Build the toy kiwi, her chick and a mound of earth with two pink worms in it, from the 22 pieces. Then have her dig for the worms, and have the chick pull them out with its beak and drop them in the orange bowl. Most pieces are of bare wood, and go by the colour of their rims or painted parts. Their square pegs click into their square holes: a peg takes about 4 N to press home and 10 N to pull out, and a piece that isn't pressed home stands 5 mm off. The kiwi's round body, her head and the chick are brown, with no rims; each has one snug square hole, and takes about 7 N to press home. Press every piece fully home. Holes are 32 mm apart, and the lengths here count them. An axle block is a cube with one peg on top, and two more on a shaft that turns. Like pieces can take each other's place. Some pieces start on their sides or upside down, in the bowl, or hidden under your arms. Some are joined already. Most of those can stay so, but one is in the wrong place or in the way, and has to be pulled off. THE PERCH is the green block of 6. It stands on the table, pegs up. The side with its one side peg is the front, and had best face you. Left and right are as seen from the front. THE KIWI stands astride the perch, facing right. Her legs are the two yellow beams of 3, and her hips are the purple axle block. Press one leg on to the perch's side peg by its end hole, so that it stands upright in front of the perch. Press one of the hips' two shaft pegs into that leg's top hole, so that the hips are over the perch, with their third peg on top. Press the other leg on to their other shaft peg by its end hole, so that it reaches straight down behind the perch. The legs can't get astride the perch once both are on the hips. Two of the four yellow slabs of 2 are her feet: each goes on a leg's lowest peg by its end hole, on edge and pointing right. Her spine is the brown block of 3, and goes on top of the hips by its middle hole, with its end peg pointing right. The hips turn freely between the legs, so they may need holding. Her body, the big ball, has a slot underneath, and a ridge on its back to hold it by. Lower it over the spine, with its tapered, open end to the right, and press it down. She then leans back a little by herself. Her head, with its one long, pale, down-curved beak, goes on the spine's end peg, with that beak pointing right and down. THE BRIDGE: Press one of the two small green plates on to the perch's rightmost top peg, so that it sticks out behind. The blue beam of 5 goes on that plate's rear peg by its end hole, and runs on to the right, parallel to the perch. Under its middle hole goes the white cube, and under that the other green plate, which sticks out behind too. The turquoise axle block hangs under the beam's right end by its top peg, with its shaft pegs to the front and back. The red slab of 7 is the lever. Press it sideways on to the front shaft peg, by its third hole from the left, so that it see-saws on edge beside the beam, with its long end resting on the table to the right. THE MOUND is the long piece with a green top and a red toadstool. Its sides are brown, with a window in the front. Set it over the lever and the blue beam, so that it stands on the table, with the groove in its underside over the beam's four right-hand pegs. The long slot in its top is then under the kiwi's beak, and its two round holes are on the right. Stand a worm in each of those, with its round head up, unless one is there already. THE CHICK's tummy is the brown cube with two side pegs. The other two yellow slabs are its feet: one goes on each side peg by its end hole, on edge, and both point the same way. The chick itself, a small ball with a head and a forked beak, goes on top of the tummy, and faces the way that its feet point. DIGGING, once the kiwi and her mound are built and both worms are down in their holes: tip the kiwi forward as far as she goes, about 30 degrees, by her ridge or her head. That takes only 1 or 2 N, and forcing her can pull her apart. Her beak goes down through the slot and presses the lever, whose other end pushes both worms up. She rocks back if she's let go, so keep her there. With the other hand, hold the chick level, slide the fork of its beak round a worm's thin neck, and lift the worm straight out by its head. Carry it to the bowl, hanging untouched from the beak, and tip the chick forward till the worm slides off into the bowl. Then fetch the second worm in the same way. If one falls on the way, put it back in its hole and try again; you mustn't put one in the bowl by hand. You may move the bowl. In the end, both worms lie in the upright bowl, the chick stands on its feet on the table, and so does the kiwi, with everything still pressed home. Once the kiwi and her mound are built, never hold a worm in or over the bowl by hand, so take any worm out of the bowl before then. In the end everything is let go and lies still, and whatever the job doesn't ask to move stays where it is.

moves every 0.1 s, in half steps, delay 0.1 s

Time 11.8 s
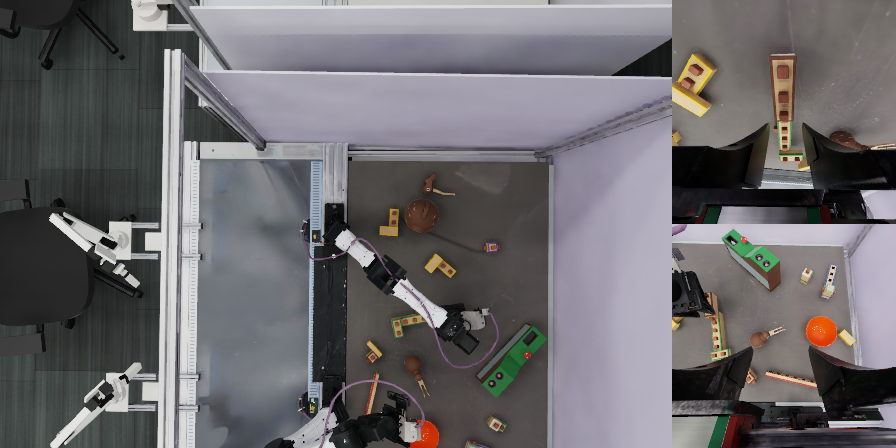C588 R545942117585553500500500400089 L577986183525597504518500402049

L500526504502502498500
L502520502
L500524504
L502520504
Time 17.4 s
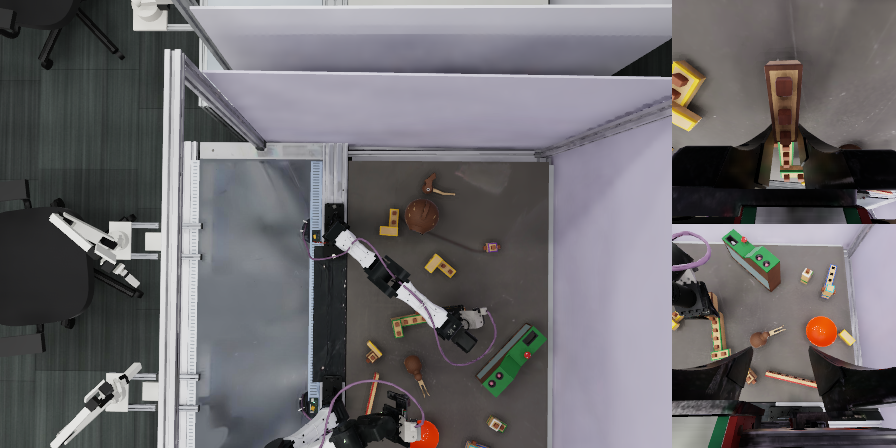C588 R545942117585553500500500400089 L578995184526596506517501401031

L500498500498500500470
hold
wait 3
R500500500500500500478
R500500500500500500478
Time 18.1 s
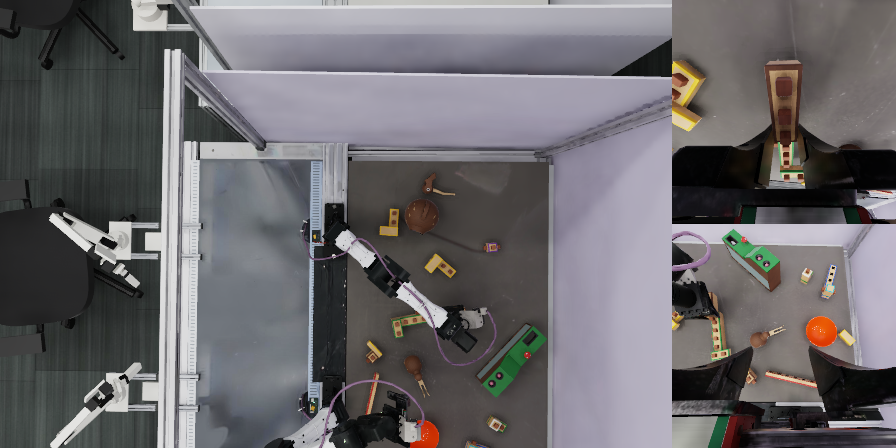C588 R545942117585553500500500400086 L578995184526596506517501401031

R500500500500500500484 L500488500
L500480500
L502468496496500498490
L504454492492502498490
L512446482480504496490
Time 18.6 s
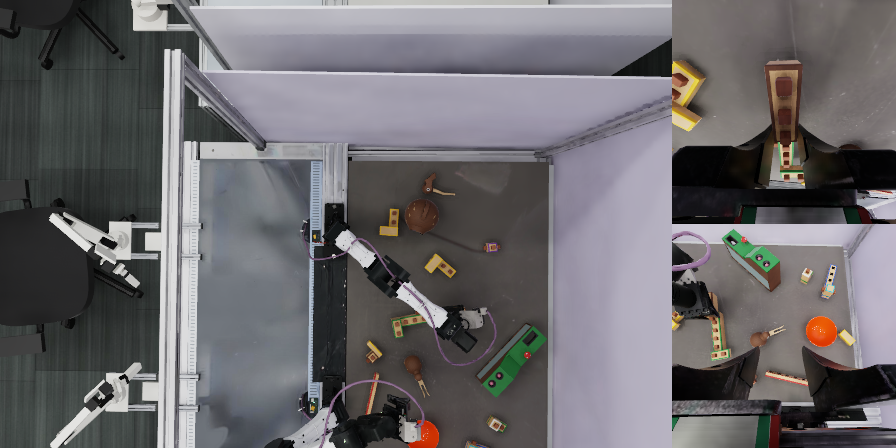C588 R545942117585553500500500400067 L578995184526596506517501401031

L521438472470508493490
L533434455456512487490
L541428443444514481490
L543420435438518477490
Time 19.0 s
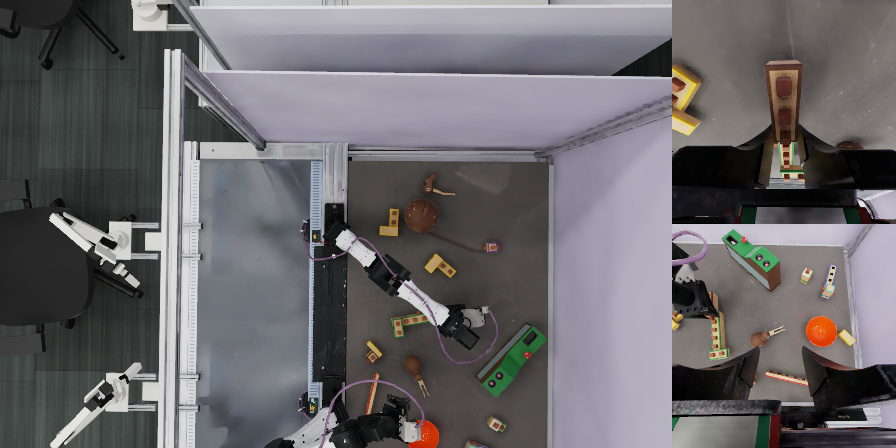C588 R545942117585553500500500400067 L579995184524597500515496401031

L549412427431522471490
L553402425431524467490
L549394427431526463490
L549382429431528461490
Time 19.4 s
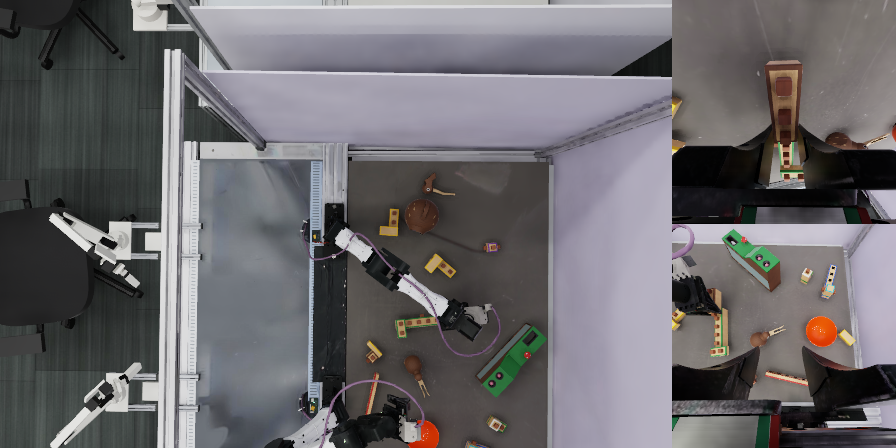C588 R545942117585553500500500400067 L582994180527594479508476403031

L545374431431530457490
L541364435431532455490
L537360439433534451490
L533352445435536449490
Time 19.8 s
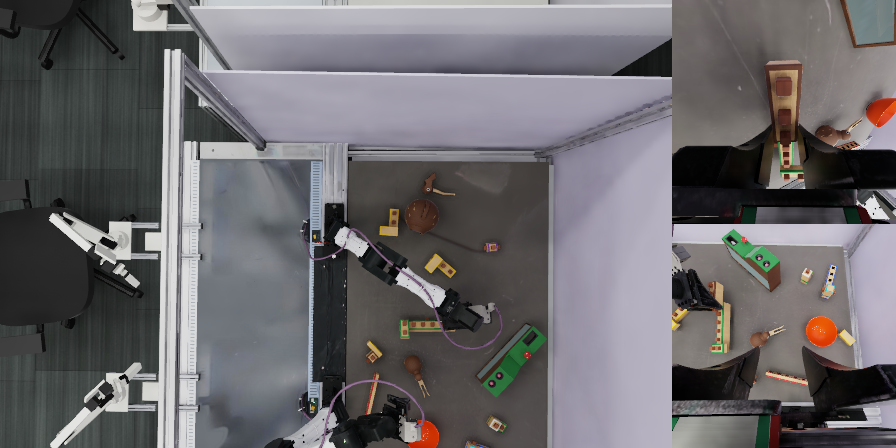C588 R545942117585553500500500400067 L586990176533584457496455411031

L529364449447528455490
L525360454447530455490
L517356458447532451490
L509352464445536447490
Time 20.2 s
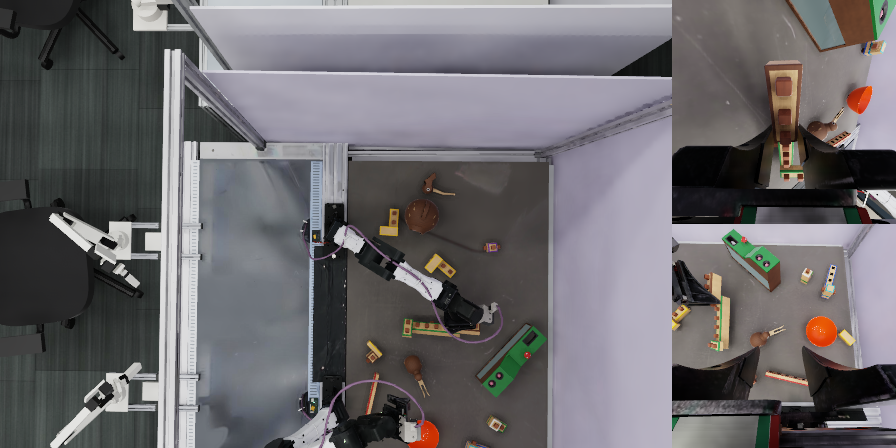C588 R545942117585553500500500400067 L588984174536572440482443420031

R502498502 L503346472445538443490
L507352470451530449490
R504494504502500500500 L505348472451532445490
R514484518508496498500 L498348476453534443490
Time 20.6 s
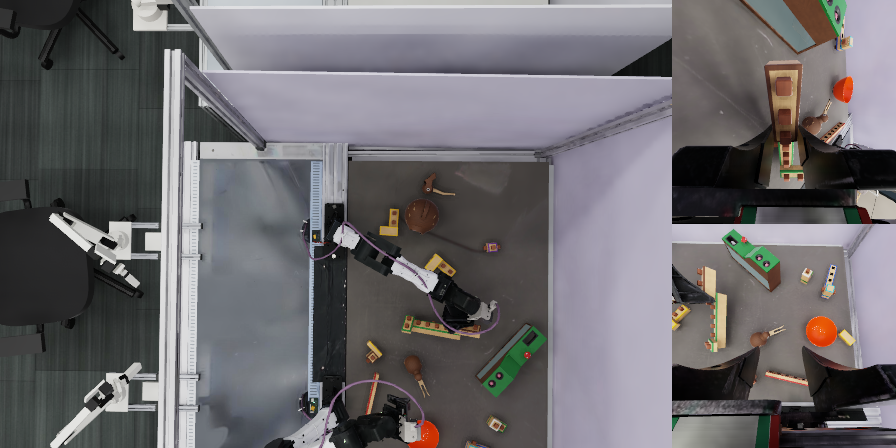C588 R545942117585553500500500400067 L588979174538558427467435431031

R525472530512492496500 L486346484453538439490
R535468539516490494500 L484350488457536441490
R537468543518488492500 L486354486459532443490
R535474543516490492500 L488362484465530447490
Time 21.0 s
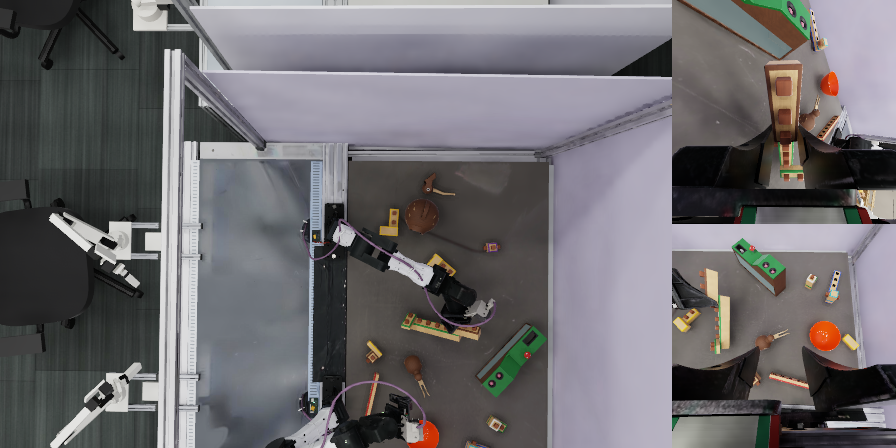C588 R547938120586551504503503400067 L586973175537543418452433443031

R529480537516490494500 L488374484469526453490
R525478534516492494500 L488384486471522459490
R519478528514494494500 L490390488475518464490
R518482526512494494500 L490394490477518466490
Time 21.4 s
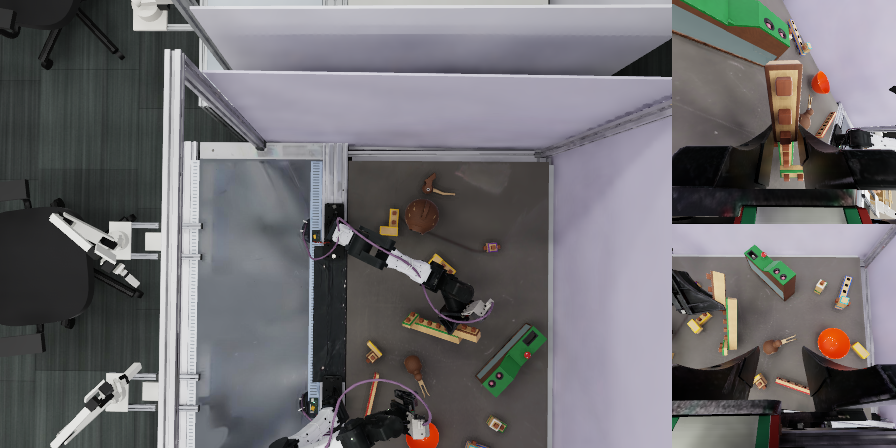C588 R552937124586549511508508401067 L585968175535533412441435452031

R516486524510496496500 L490396490477516466490
R516486524512494496500 L490396492477516466490
R518486524512494496500 L488396492477516466490
R516486524512494496500 L490398492479516466490
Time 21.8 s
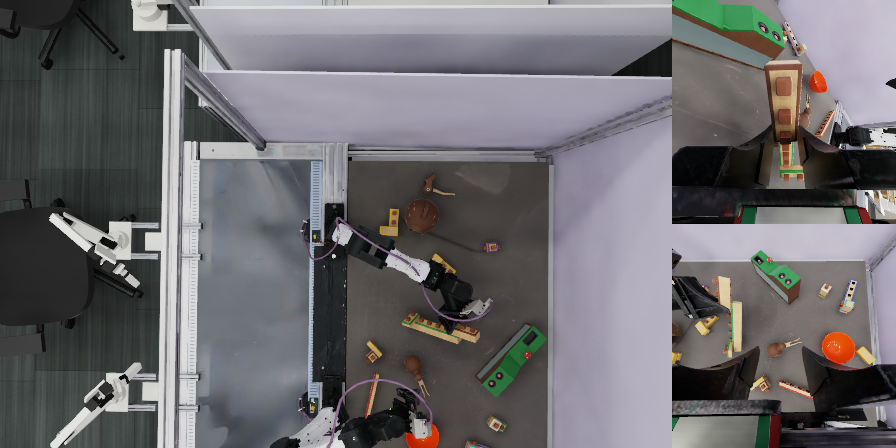C588 R553936126587548513510510401067 L584967175534531411438436454031

R512488518510496496500 L490400492479514468490
R508490514508498496500 L492404492481514470490
R506490510506500498500 L492406490481512472490
R506492508 L494408490482512474490
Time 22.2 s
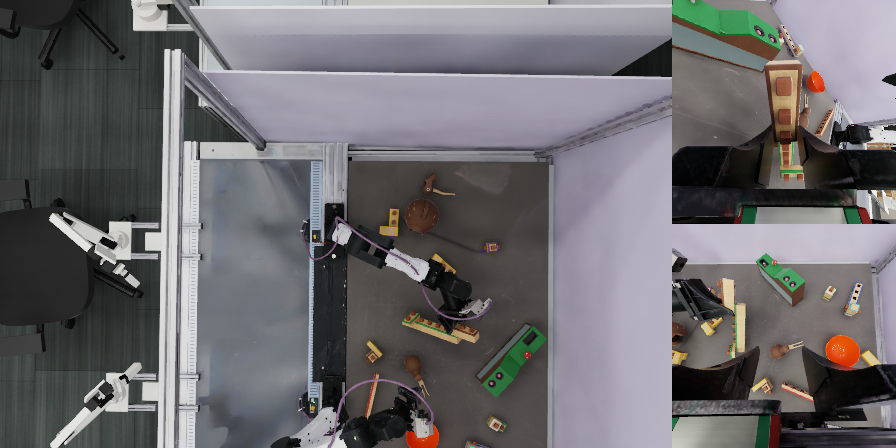C588 R554935127587547516511512401067 L584966175533529410436437456031

R504494508 L494408490482512474490
R504494508 L494408490484512474490
R504494508 L494410492484510474490
R504494508 L494410492484510474490
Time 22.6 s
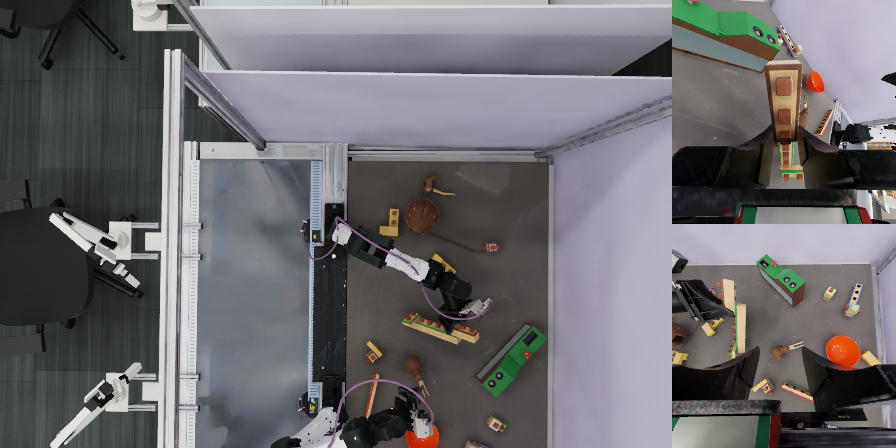C588 R554935128587546516511513401067 L584966175533528410435437457031

R504494508 L494410492484510474490
R504496508 L494410492484510474490
R504496508 L494410492484510474490
R504496506 L494410492484510474490
R504496506 L494410492484510476490
R504496504 L496416492484510476490
R504496506 L498434492488508480490
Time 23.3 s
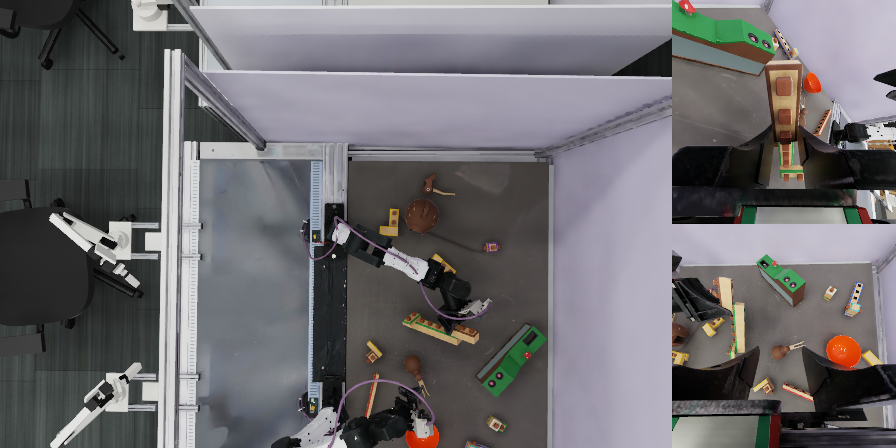C588 R554935128587547516511513401067 L583961175532525409432439460031

R504496504 L502458492490504488490
R504496506 L504470494494504492490
R504496506 L504472494494502492490
R504494506 L504472494494502492490
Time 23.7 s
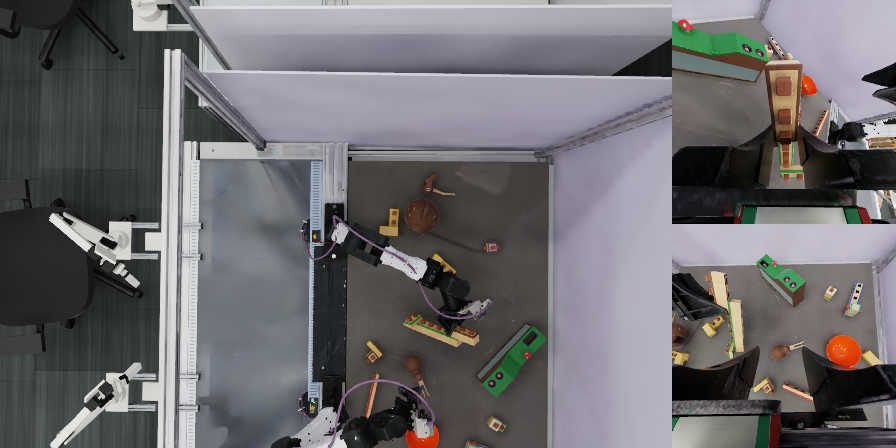C588 R555935128587547516511513401067 L583958175531521408429440462031

R504496506 L506472494494502492490
R504494504 L506472494494502492490
R502496504 L506472494494502492490
R502496504 L506472494494502492490
R502496506 L506472494494502492490
R502496506 L504474496494502492490
R512494516506496496500 L500472498494504488490
R520490526510494494500 L496470502492506486490
R539486549518486490500 L484466510490512478490
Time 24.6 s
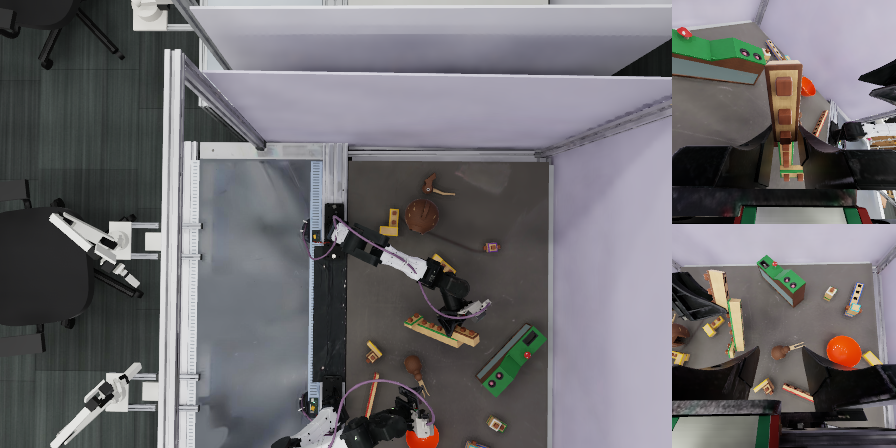C588 R555935128587546516511514402067 L583956174531519407427442464031

R551486569526478488500 L472462519487516470490
R543488561524478490500 L470470519490514474490
R545488571526474486500 L462472519489518468490
R545488575528470483500 L458474521489520464490
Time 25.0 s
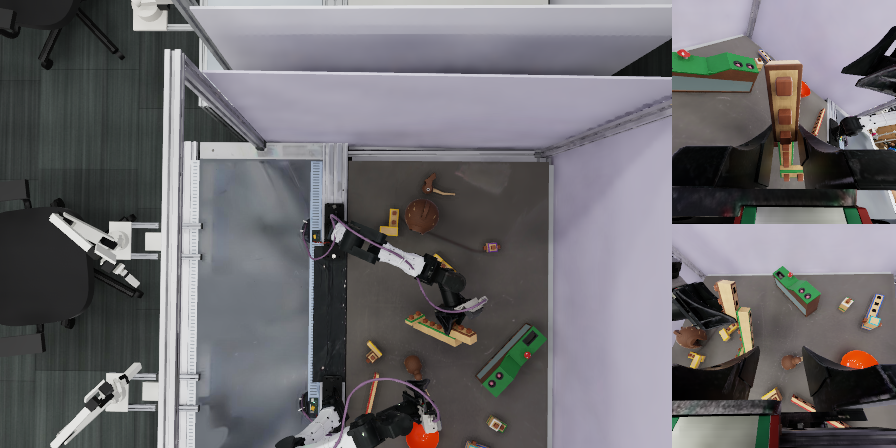C588 R561932135588540527520521404067 L580951176527510404419448472031

R539494565524474488500 L462484519491516468490
R541502571524470488500 L456482525491518464490
R539498577526466486500 L450478525491518458490
R538496583530460481500 L441480531491522452490
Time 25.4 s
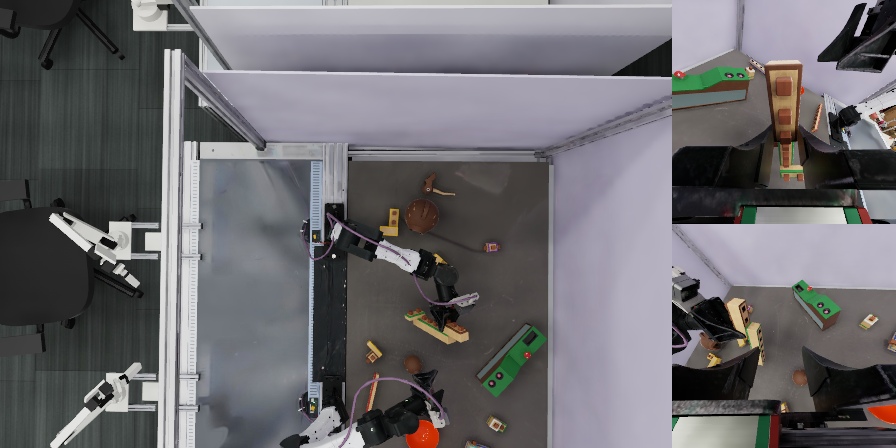C588 R568929144586529541533529410067 L575947179519502402410459482031

R536494587530456479500 L437482535491522450490
R526492584528454475500 L437486533493522450490
R518488580527452473500 L439492533495520450490
R507488574525450472500 L448498525497516458490
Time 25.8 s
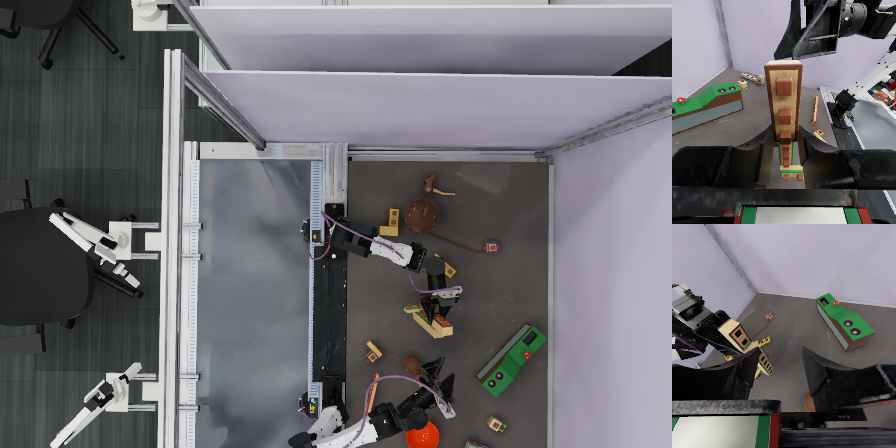C588 R574928155579516559551536422067 L565944185507494400402480495031

R499490568523450472500 L458502521497512466490
R489494562519450472500 L478508512498506480490
R479500556517448472500 L490514508500500490490
R471506549515448470500 L500516504
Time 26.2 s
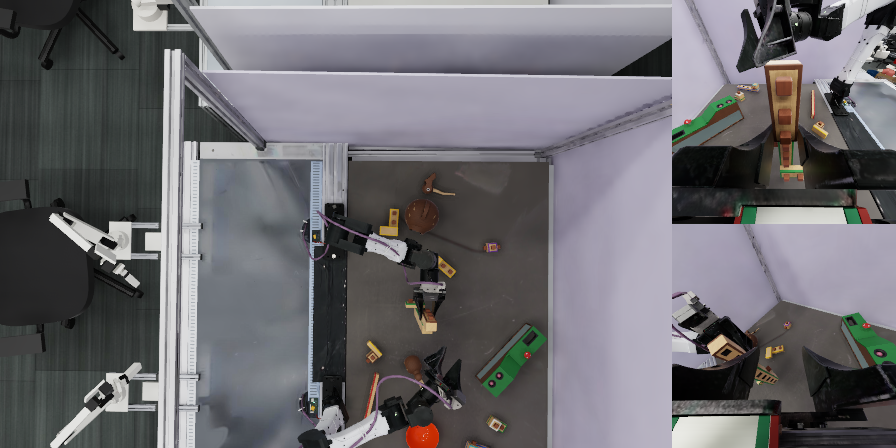C588 R576927165566499575571535439067 L558941187496491400400499504031

R465514543511448470500 L506518502500494504490
R455522537509448470500 L508518502500494506490
R449526531505448470500 L510520502500494508490
R440534523503448468500 L510522502502492510490
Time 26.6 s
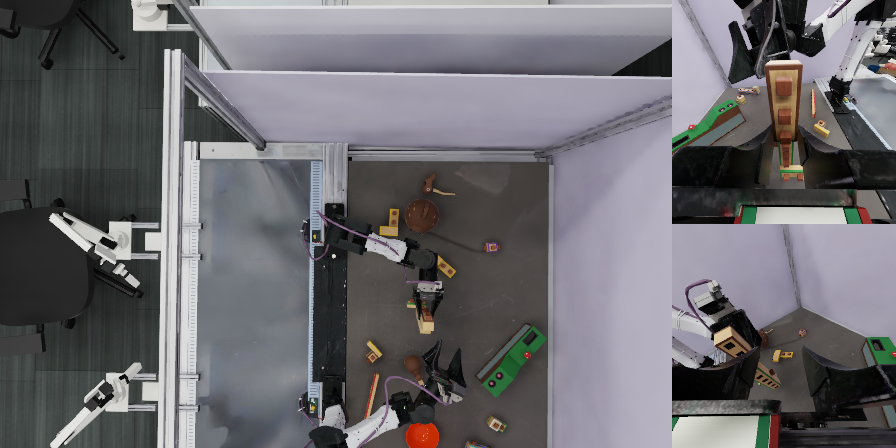C588 R574927171546486588587527459067 L557941188494491401400504505031

R436542517499448468500 L510524500502492512490
R434558511495452470500 L512526500502492514490
R436564505494456474500 L512526500502492514490
R446556501494466482500 L512526500502492514490
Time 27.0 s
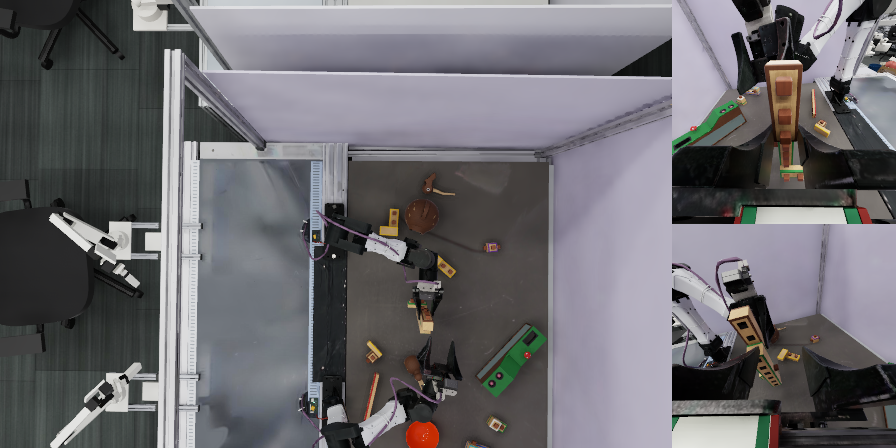C588 R567932174522480595597512480067 L557940188494491401400505505031

R456554499494474486500 L512526500502492514490
R464550497496480492500 L512526500502492514490
R468554497496484496500 L512526500502492514490
R474556496494488502500 L512524500502492514490
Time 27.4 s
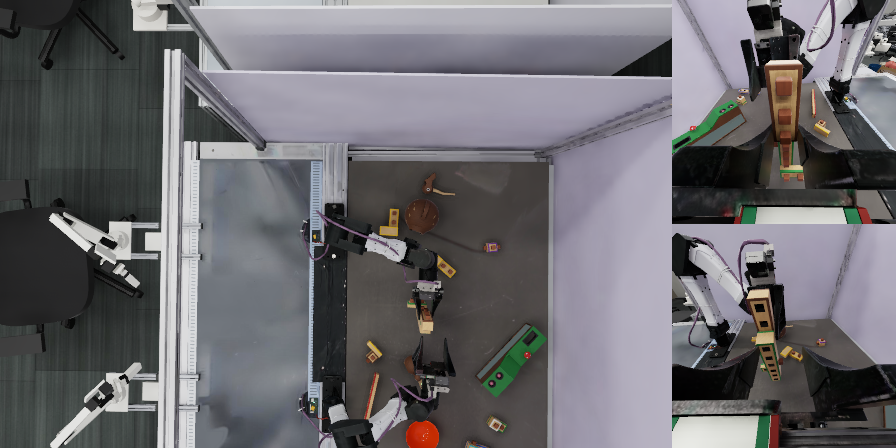C588 R562936174508479598600500492067 L557941188494491401400505505031

R478550496494490504500 L512518500502492512490
R482544496494492506500 L512512500500494508490
R486546496494494508500 L512508500500494506490
R488552494494496512500 L510506500500494504490
